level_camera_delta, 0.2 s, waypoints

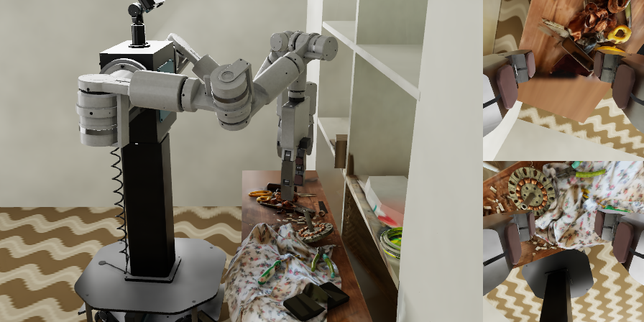R 160 668 1576, 0 100 0, -41 0 -91, 101. L 211 724 2071, 0 100 -1, -92 0 -40, 101. Camera 889, 0 34 94, 100 0 0

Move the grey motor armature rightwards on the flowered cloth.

R533526539500506500500 L499501499500500500499
